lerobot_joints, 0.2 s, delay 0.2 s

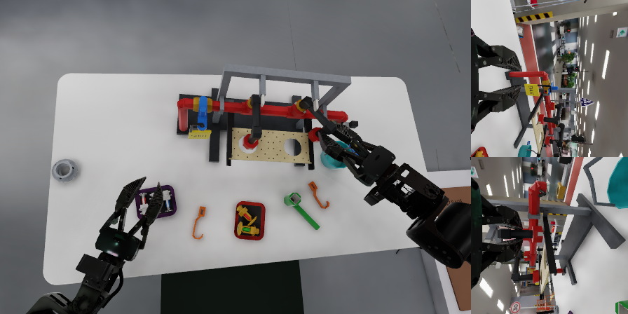R joints -15 -62 33 -116 125 -11 -3, 526 -154 218, 73 61 -30, -64 76 -1, 18. L joints 26 76 -27 -111 47 -39 13, 420 268 180, 90 -43 -11, -44 -90 -1, 30. Camera 306 191 850, 24 -17 -95, -7 -98 16
{"right_j1.pos": -14.7, "right_j2.pos": -62.3, "right_j3.pos": 32.8, "right_j4.pos": -116.1, "right_j5.pos": 124.9, "right_j6.pos": -11.2, "right_j7.pos": -2.5, "right_grip.pos": 19, "left_j1.pos": 25.6, "left_j2.pos": 76.4, "left_j3.pos": -27.2, "left_j4.pos": -110.8, "left_j5.pos": 47.0, "left_j6.pos": -39.0, "left_j7.pos": 13.4, "left_grip.pos": 32}

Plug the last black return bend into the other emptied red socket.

{"right_j1.pos": -17.6, "right_j2.pos": -63.8, "right_j3.pos": 32.2, "right_j4.pos": -119.3, "right_j5.pos": 120.1, "right_j6.pos": -18.7, "right_j7.pos": 0.1, "right_grip.pos": 0, "left_j1.pos": 25.6, "left_j2.pos": 76.4, "left_j3.pos": -27.2, "left_j4.pos": -110.8, "left_j5.pos": 47.0, "left_j6.pos": -39.0, "left_j7.pos": 13.4, "left_grip.pos": 32}
